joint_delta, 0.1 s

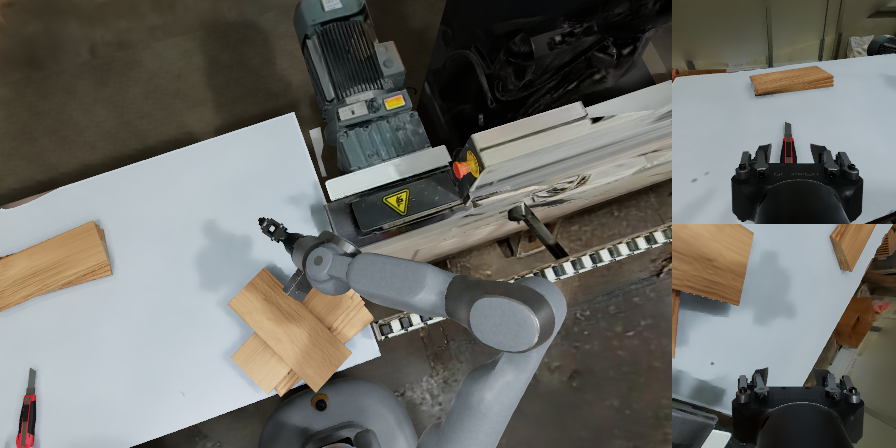R joints -113 -63 67 110 34 -17 -15, 573 -61 198, 59 32 -74, 54 53 66, 62. L joints 137 -40 -98 -79 -51 6 62, 298 667 120, 83 -26 -50, -30 -95 0, 55. Camera 249 -108 1422, 22 -8 -97, -33 -94 0

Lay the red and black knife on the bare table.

done
